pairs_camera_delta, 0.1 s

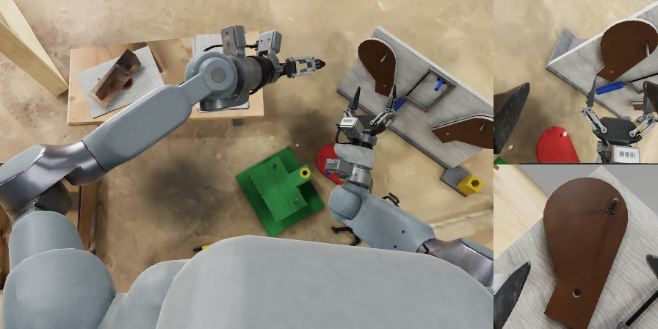R 316 -191 1073, 26 -96 8, 62 10 -78, 100. L 137 -223 1003, 69 -22 69, 71 1 -70, 95. Camera 1190, 0 -20 -98

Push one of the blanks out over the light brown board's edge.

R: position x=+3 y=+1 z=-1 rotation rx=+0.0 ry=+0.3 rz=+0.0 grip=+1 | L: position x=-60 y=-15 z=+5 rotation rx=-1.8 ry=-13.4 rz=+0.7 grip=-7
